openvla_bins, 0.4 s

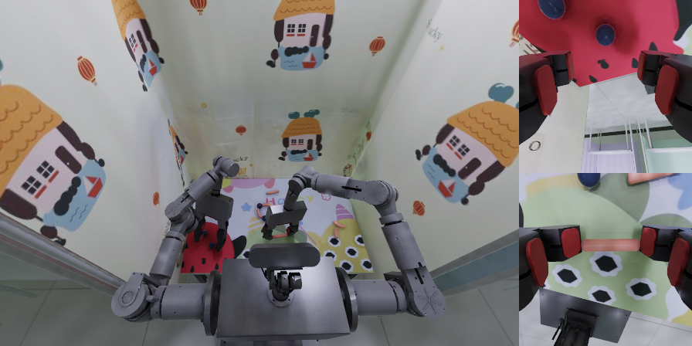R 101 337 1166, -9 65 76, 97 -12 21, 64. L -262 361 1110, -19 91 36, 91 30 -29, 106. Camera 1162, 0 -65 -76

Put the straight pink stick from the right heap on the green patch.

121 146 111 125 119 121 127 128 128 128 128 128 128 255
